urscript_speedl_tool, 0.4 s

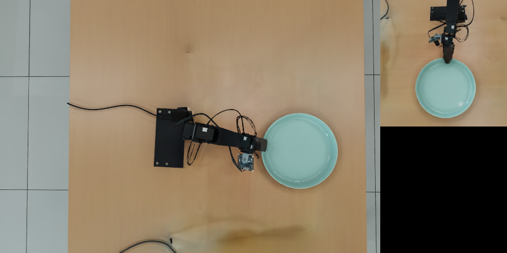R 146 689 -28, 49 87 -11, -85 50 14, 4. Camera 706, -3 100 2, 100 3 0

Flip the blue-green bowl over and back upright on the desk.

speedl(in_tool([-0.001, 0.002, 0.002, 0.05, -0.01, -0.01]), a=5)
rq_move(255)
